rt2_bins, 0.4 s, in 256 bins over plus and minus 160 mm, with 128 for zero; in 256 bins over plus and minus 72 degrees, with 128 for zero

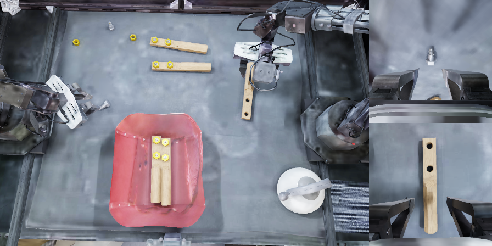R 145 -222 75, -24 3 -97, 15 99 0, 47. L 51 244 65, 27 -36 -89, 80 60 0, 34. Camera -246 -27 831, 30 1 -95, 3 -100 0

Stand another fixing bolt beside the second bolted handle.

0 128 128 128 128 128 128 65 132 124 94 128 128 128 114
